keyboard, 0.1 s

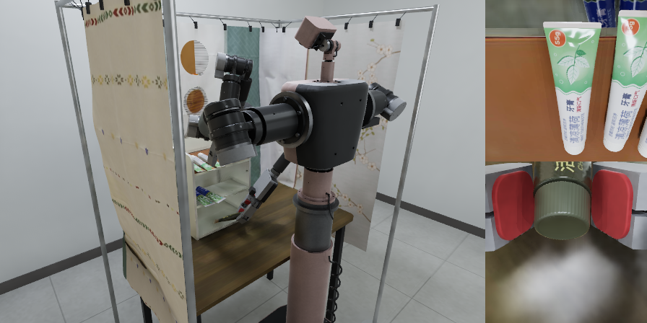R -17 743 1255, -58 82 -3, -3 2 100, 23. L -82 441 1233, -24 92 30, -79 -1 -61, 106. Camera 805, 0 34 94, 100 0 0

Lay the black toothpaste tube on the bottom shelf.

R> a1 f3 w5 e4 x1 L> x1
